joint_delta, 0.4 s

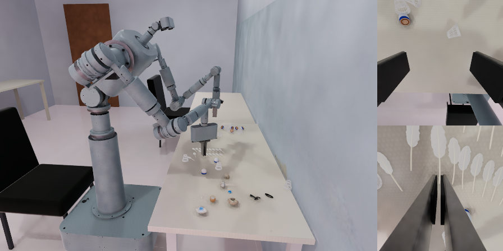R joints -10 105 -160 67 -153 92 -47, 388 32 30, 0 0 -100, 90 44 0, 4. L joints -155 -89 102 -112 -7 132 -16, 449 414 160, -2 1 -100, 1 -100 -1, 88. Camera 425 -1216 657, -9 93 -34, 100 10 0

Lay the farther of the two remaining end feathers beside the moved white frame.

R498494500510500503512496
